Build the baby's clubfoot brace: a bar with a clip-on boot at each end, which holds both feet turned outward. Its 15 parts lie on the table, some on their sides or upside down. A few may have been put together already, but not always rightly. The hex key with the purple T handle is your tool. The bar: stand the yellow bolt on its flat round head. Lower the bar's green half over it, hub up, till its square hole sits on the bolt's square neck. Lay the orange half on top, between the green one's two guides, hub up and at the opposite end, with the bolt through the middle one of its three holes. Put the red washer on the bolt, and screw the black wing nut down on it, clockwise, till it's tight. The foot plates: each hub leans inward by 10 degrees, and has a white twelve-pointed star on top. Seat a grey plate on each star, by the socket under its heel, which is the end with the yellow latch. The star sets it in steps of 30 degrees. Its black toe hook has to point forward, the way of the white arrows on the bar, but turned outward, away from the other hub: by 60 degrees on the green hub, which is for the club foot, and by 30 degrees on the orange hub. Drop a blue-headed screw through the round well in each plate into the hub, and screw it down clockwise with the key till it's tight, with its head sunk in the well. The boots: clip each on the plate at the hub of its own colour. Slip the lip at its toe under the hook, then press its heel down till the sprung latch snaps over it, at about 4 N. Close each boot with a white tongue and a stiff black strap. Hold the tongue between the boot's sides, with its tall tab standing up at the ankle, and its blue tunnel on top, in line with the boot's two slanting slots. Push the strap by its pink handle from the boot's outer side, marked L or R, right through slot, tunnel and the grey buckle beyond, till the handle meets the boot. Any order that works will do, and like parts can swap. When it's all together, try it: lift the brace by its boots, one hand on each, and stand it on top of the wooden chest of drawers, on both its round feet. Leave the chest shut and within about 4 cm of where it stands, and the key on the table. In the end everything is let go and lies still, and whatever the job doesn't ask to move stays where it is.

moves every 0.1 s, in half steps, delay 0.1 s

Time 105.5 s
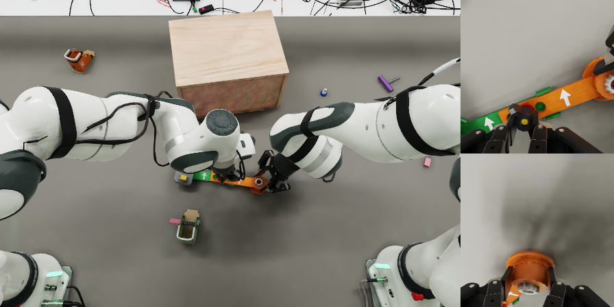C567 R526756327450584480538500407047e599605292 L496752332500600500588500452024e409615292

L500504500500544500490
L500504500500590500490
L500504500498624500490
L500504500496640500490
L500504500498648500490
L502504498498652500490
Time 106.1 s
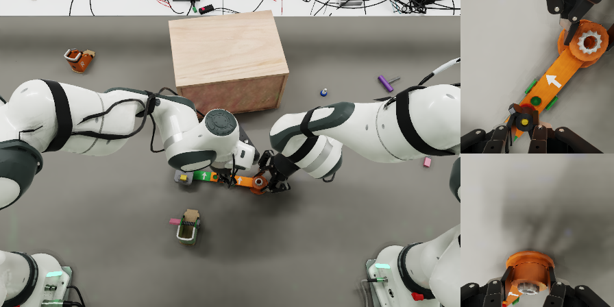C567 R526756327450584480538500407047e599605292 L496752332500600500536500407023e406616296

L502502498498624502490
L502502498498596502490
L502502496500578502490
L502504494500574502490
L502504494500572502490
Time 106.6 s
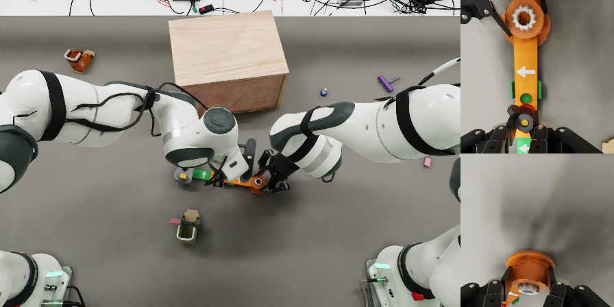C567 R525756327450584480536499407047e599605292 L496752333501600500478500402024e403617300

L502504494498570502490
L502504494498554502490
L502504494498538502490
L504504492498528502490
L504504492498524502490
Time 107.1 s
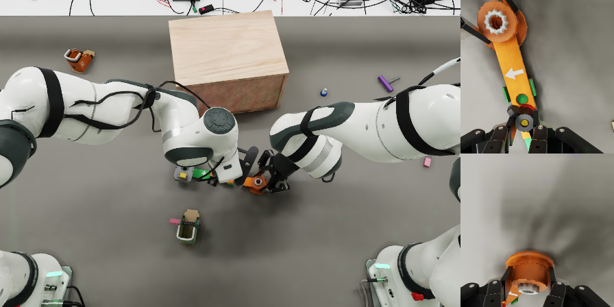C567 R525756327450584479537499407047e599605292 L496752333501600500459500409024e403617302

L504504490498524502490
L504504490498522502490
L502504488498520502490
L502502488498516502490
R502500506 L502502488498510502490
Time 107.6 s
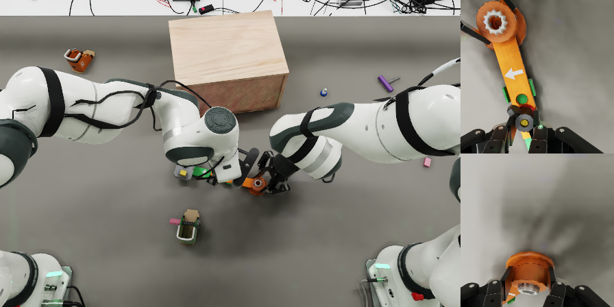C567 R525756326450584479539499408047e599605292 L496752334500600500453500412024e403618302

R502500506 L502502486498508502490
R502500508 L503502484
R502500508 L501502482
R502500508 L501502482
R502500508 L501502482
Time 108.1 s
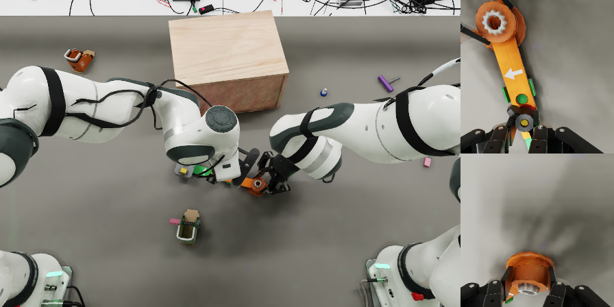C567 R525757326450584479539500408047e599605292 L496752334500600500450500413024e403618302

R502500504 L500500492
R504498500 L502498500
hold
hold
L500498500498498500522
L500498500498498500522
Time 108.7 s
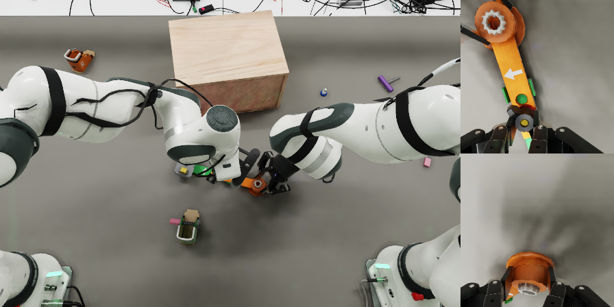C567 R525757326450584479539500408047e599605292 L496752334499600500449500414024e403619303

L500498500498498500522
L502496502498494500517
R504500500498506498490 L502494512500488498500
R504500498498506498490 L499492516502488498500
R502500498496506498490 L498494514502488498500
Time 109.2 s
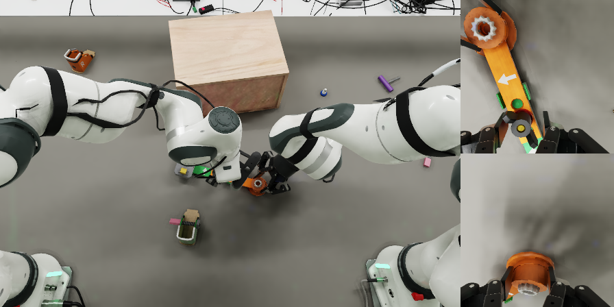C567 R525756326451584479540501408047e599605291 L497752333499600499446498416046e403619303

R502500496496506498490 L496494510500490498500
R502500496496506498490 L496496508500492498500
R502500496 L496498506
R500500496 L498498504
R500498496
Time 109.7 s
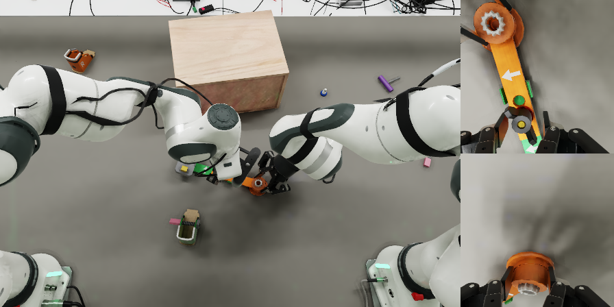C567 R526757326451585480537500407047e599605291 L496752334500600498450498413046e403619303

R502498504500490500490 L498468498
R502498510500482500490 L496440498
R503498518500474500490 L482426499502492504530
R503498524498468502490 L466422499504484508530
R501500526496466502490 L444438498504472512530
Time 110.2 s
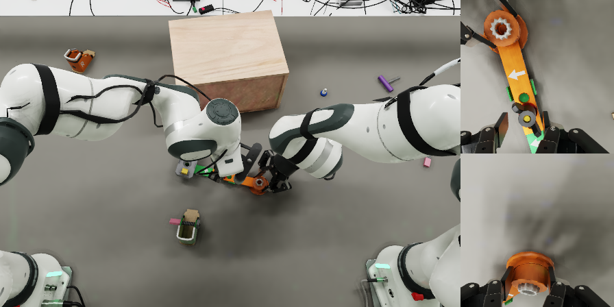C567 R527756328454586477545501411047e599605292 L497745335501600498455499411058e401616301

R497500530496466504490 L428456495504462514517
R493504524494476504490 L418474493503456516505
R491508518494484504490 L412486495503454516500
R490510510494488502490 L412490497505452516500
R490510508496490502490 L412490497505452516500
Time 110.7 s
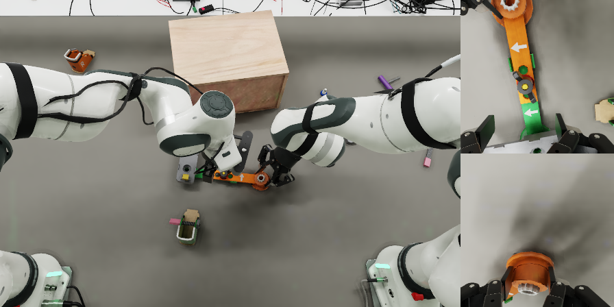C567 R528755330456586473554501416046e599605293 L487741336494600499482498402076e398610296

R492510508496490502520 L412490497505452516500
R492510506496492502520 L414490497507452516500
R494510506496492502520 L414490497509452516500
R498510508496496502513 L414492497509452516500
R508480512 L436490494514430512500
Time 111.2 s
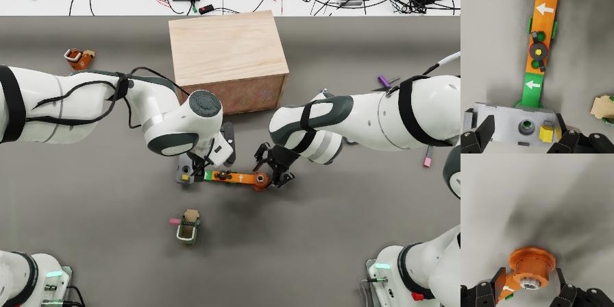C567 R526755331456585469557500418066e599606294 L474742337487599499515501401076e396607292

R517450515 L456488492518408509500
R516448509 L474486491514430506500
R528430511502504496510 L484486489514434504500
R542418509504506492510 L486488492514428504500
R550418508504508490509 L486488494514428504500
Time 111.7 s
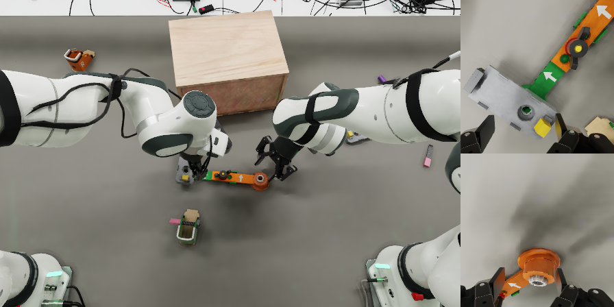C567 R529750336458585469559499419076e602604294 L470742336485599499562509422076e395606290

R566426510504512490500 L486488494514426504500
R582438511504512488500 L486488494516424503500
R592450513504512486500 L486488494516424503500
R595464517506512486500 L488488494516424503500
R593472519506514486500 L488488494516424503500
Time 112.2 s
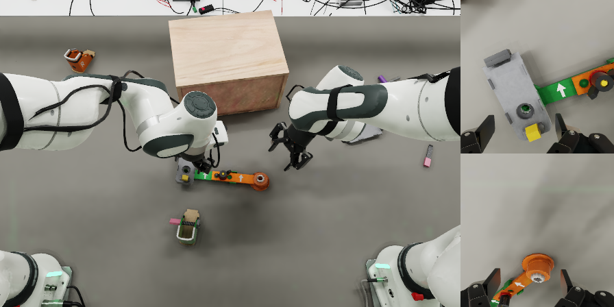C567 R542742343465590473555497417076e610600289 L470742336484599499592515463076e397605288

R593480519506514486500 L488488494516424503500
R566482506504512490500 L488490494512448502500
R564482508506510490500 L490490494508472500500
R568482512506510488500 L490490494504488500500
R579482521508512488500 L490490494
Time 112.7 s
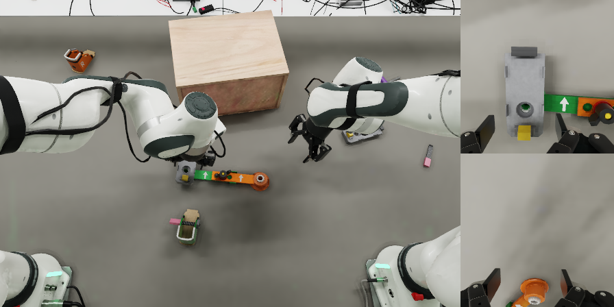C567 R557742349472593477552494414076e614598287 L470742336484599499599516496076e397605287

R562480512508512492500 L488490494
R564480514508512492500 L488490494
R568480514508512490500 L490492494
R577482521510512488500 L494494496
R558482512510512492500 L498496498
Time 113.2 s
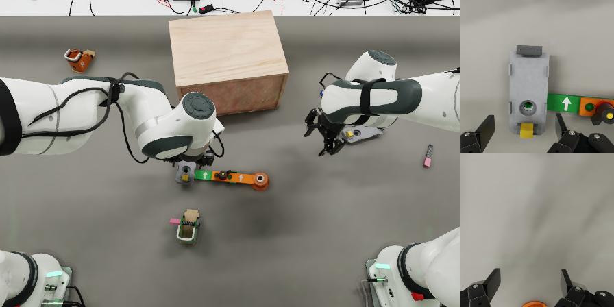C567 R571742356478596481547493412076e617598287 L469740336483599500599517497076e397604286

R560482514510512492500
R563484518512512492500
R573484525512512490500 L502504502
R553484516510510492500 L502504502
R555482516510512492500 L502504500
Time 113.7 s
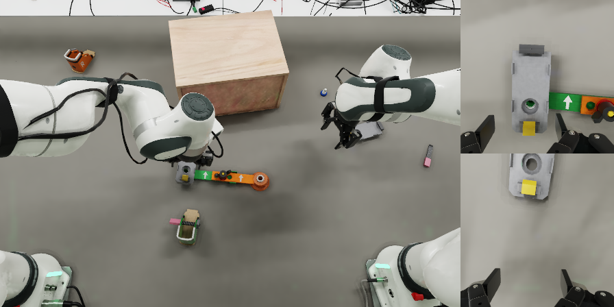C567 R585742362485598485543493410076e620597287 L468740336483599501599517497076e396604285

R559482520512512492500 L502504500
R569482526514512490500 L502504500
R549482518512510494500 L502504500
R551484520512512494500 L502504500
R555486524514512492500 L502504500
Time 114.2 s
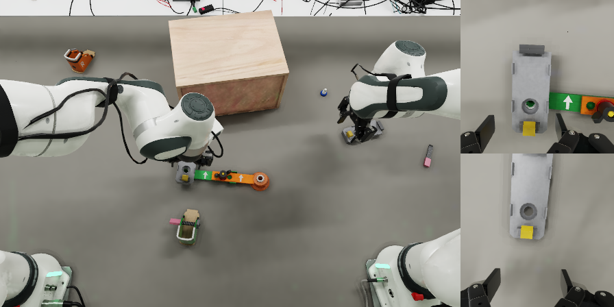C567 R598742368491599489539493408076e622597288 L468740336483599501599517497076e396604285

R559486528514512492500 L502504500
R545488520512510494500 L502504500
R535496515510508496500 L502504500
R525504515510508496500 L502504500
R521510515510508496500
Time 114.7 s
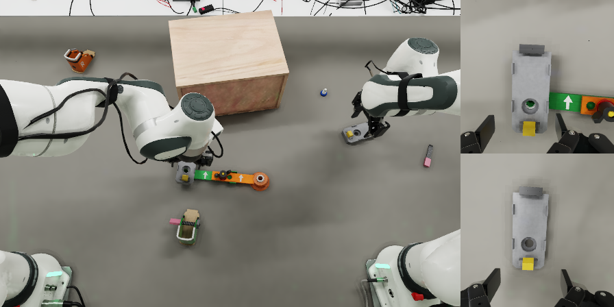C567 R609741373496600493535495406076e624597289 L468740335483599500599517497076e396604285

R520514513510508496500
R516516509508508496500
R512516506508506496500
R508512506508506496500
R506510506508506498500
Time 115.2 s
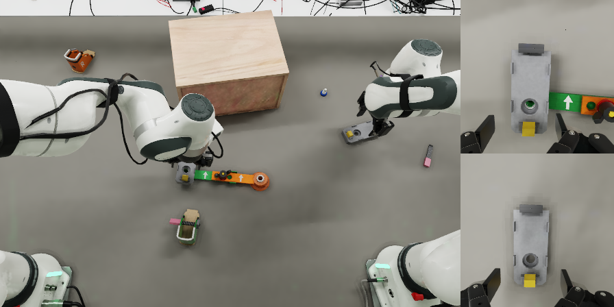C567 R614744375499600496533496406076e624598290 L468741335483599500599517497076e397604285

R506508506508506498500
R506508506508506498500
R502506506508504498500
R498504504506504500500
R494502502506504500500
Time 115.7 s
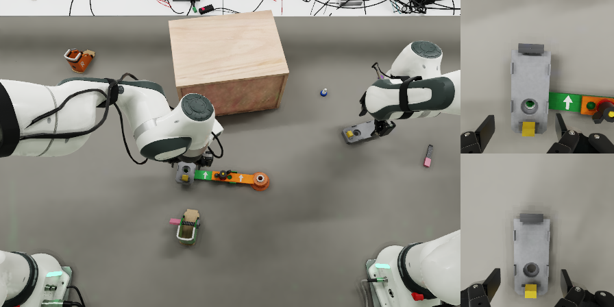C567 R616745376500600497532497405076e623599292 L468741335484599500599516497076e397604285

R492500502506504500500
R490498502506504500500
R490498502506504500500
R490498498506504502500
R490500496
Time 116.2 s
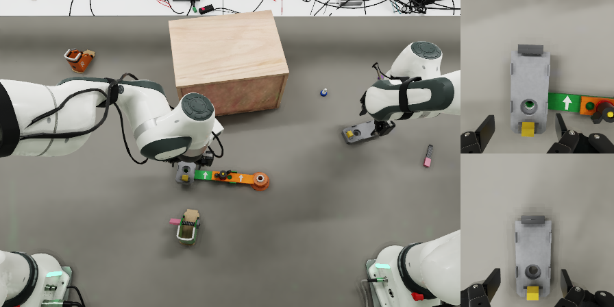C567 R616746377500600499531499405076e623599292 L469740336484599500599516497076e397604285

R490498494
R490496494
R490494496
R492492498
R496492498
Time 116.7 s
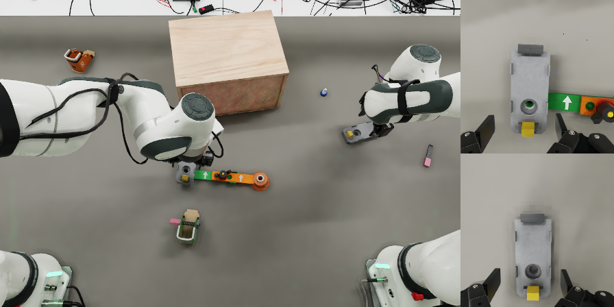C567 R615746376500600500530500405076e623599292 L469740336484599500599516497076e397604285

R498492498
R498494496
R498496496
hold
hold
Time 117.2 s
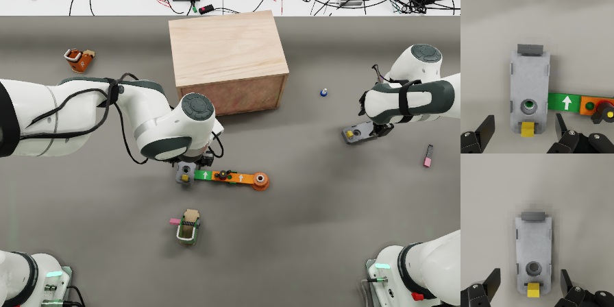C567 R615745376500600500530500405076e624598291 L469741336484599500599516497076e397604285

hold
hold
hold
L498514504500504502500
L498528508500506502500
L498528508500506502500
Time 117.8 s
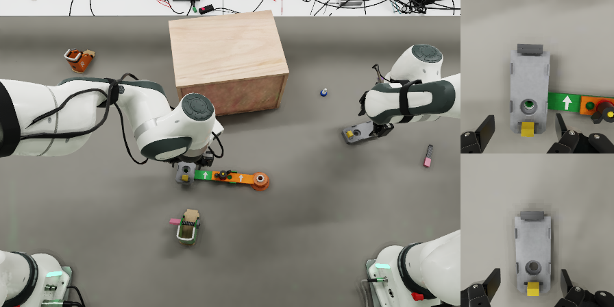C567 R615745376499600500530500404076e624598291 L468741335483599500599517496076e397604286

L498534514502508500500
L497534518504508500500
L497530520506508498500
L497528522506508500500
L495524522508508500500
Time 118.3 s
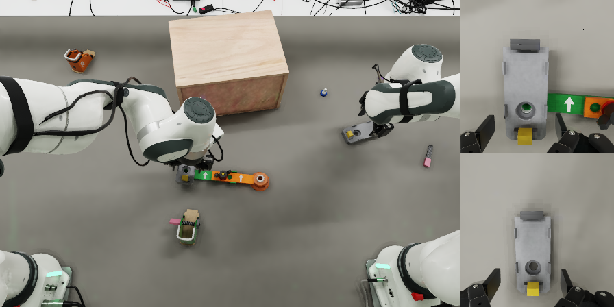C567 R615745376499600500530500404076e624598291 L468747335483599498598517494076e399606288

L495522522508508500500
L495522522508506498500
L495522520508506498500
L495518518508506500500
L493514516508506500500
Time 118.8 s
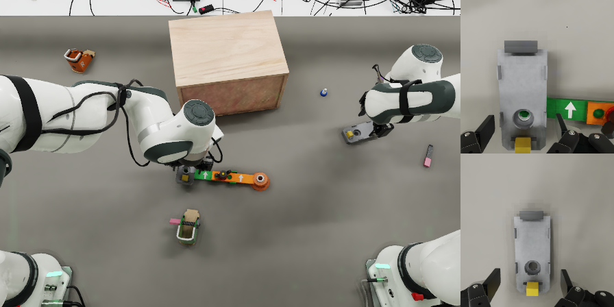C567 R615745376499600500530500405076e624598291 L468750336483599498598517493076e400608290

L495508516508506500500
L497504518508504500500
L497502518508504500500
L497502518508504500500
L498502512506502500500
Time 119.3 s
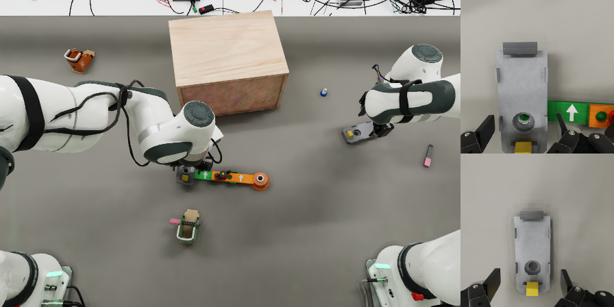C567 R615745376499600500530500405076e624598291 L468751337483599500598517492076e400608291

L498504506
hold
L500502496
L500502496
L500500496
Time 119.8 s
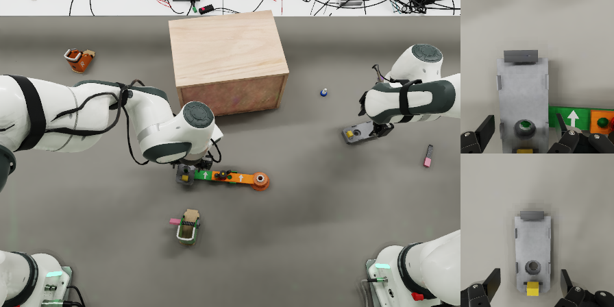C567 R615745376499600500530500405076e624598291 L468751338483599501598517491076e400609291

hold
hold
hold
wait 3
L498498500500500500460
L498498500500500500460
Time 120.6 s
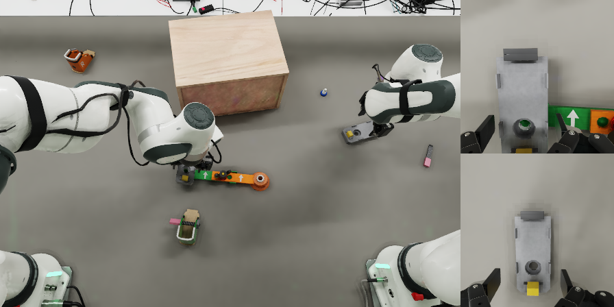C567 R615745376499600500530500405076e624598291 L468752338483598501598517492076e401609291

L498498500500500500460
L498498500500500500460
L498498500500500500460
L498498500500500500460
L498498500500500500460
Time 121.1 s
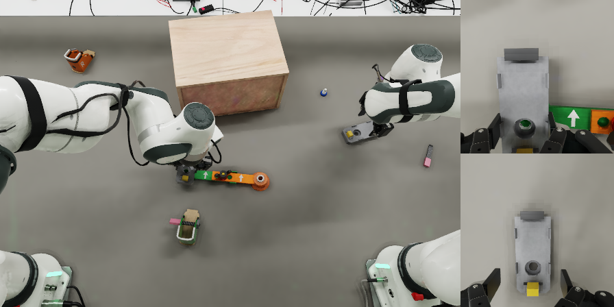C567 R615745376499600500530500405076e624598291 L468752338483598501598517492057e400608291

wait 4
L500494500
L500490500
L500486498
L502482498
L502478498
L502474498
L502472498
L502472496
L500476494
L500480492
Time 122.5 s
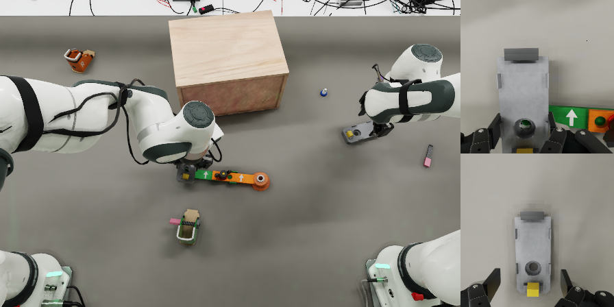C567 R615745376499600500530500405076e624598291 L468750339484599503598517492057e400608290

L498484490
L498484490
L498486490
L498486490
L500486492
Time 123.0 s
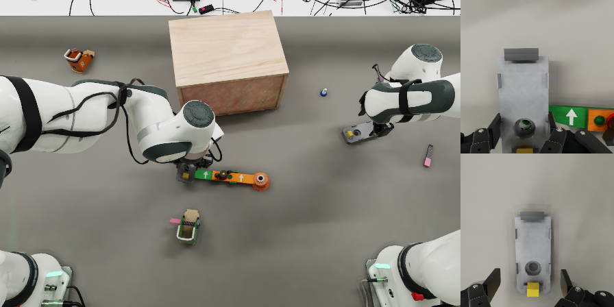C567 R615745376499600500530500405076e624598291 L468749338483598503598517492057e400607289

L500488494
L502494496
hold
hold
L500504498
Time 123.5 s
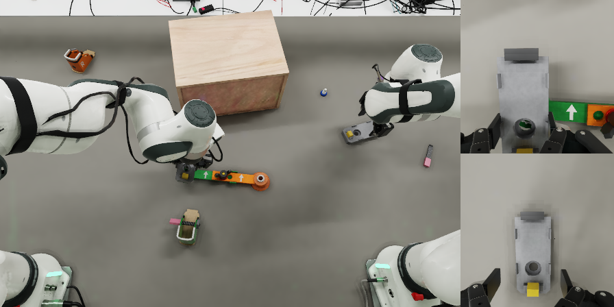C567 R615745376499600500530500405076e624598291 L468747338482598502598518492057e399607288

hold
hold
hold
hold
hold
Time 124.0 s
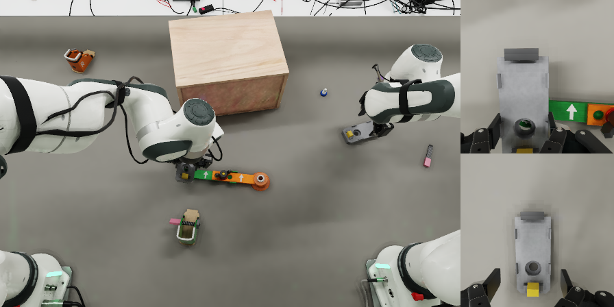C567 R615745376499600500530500405076e624598291 L468747337483598502598518492057e399607289

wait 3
L502502500502486498490
L502504500506470498490
L500504502508456498490
L500504504510448498490
L500504504510446498490
L500504504512444498490
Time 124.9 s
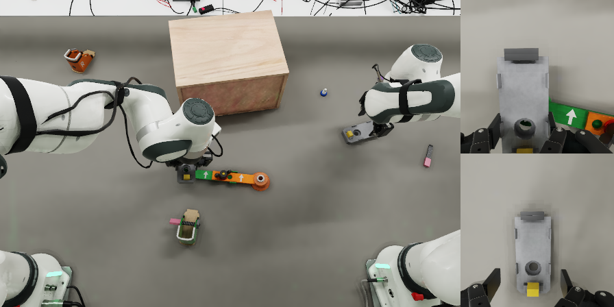C567 R615745376499600500530500405076e624598291 L467747337483599500597517516057e399607289

L502504502512444498490
L504502502512446498490
L506502502514446496490
L506502502514446496490
L504502502514444496490
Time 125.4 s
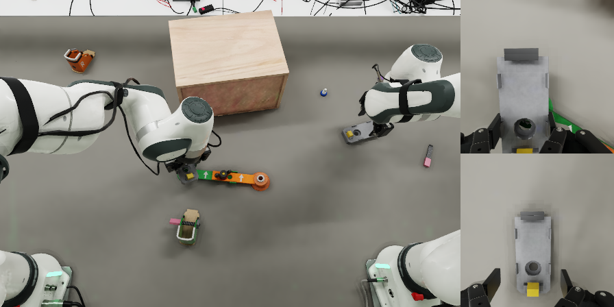C567 R615745376499600500530500405076e624598291 L467748337483599499586515548057e400607288

L502500502512444498490
L502498502512446498490
L502498504512448498490
L502498504512456498490
L504498504512464498490
